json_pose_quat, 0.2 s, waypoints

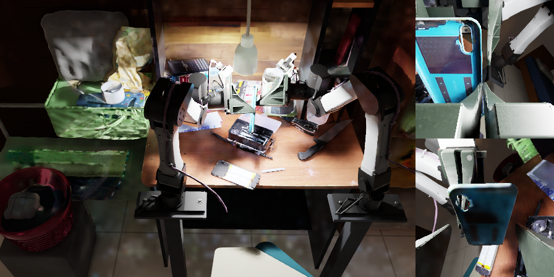R 292 20 197, -2 100 3, 73 4 -68, 87. L 247 59 203, 7 -100 3, -73 -3 68, 2. Camera -697 184 1033, 70 1 -72, 2 -100 0
{"right": {"position": [0.292, 0.020, 0.197], "rotation": [0.662, -0.634, -0.285, -0.281], "gripper": 0.087}, "left": {"position": [0.247, 0.059, 0.203], "rotation": [0.648, 0.647, -0.256, 0.308], "gripper": 0.002}}

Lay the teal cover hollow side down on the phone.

{"right": {"position": [0.295, 0.028, 0.199], "rotation": [0.659, -0.634, -0.276, -0.295]}, "left": {"rotation": [0.649, 0.647, -0.256, 0.307], "gripper": 0.000}}
